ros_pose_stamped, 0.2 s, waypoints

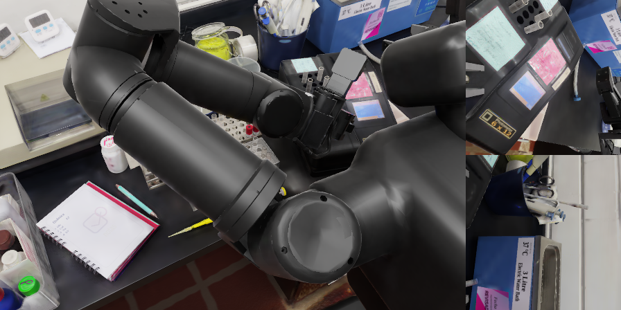R 461 -332 174, 93 24 -27, 25 -97 -1, 107. L 294 -76 134, 38 -66 -64, -87 -50 -1, 20. Camera -143 362 714, 58 -25 -77, -39 -92 0
right_pose: {position: {x: 0.4613, y: -0.3320, z: 0.1744}, orientation: {x: -0.792, y: -0.098, z: -0.598, w: 0.078}}
right_gripper: {position: 0.1066}
left_pose: {position: {x: 0.2941, y: -0.0757, z: 0.1337}, orientation: {x: 0.783, y: -0.457, z: 0.367, w: 0.208}}
left_gripper: {position: 0.0202}

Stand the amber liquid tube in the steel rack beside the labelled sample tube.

left_pose: {position: {x: 0.2958, y: -0.0769, z: 0.1226}, orientation: {x: 0.785, y: -0.456, z: 0.365, w: 0.208}}
left_gripper: {position: 0.0209}
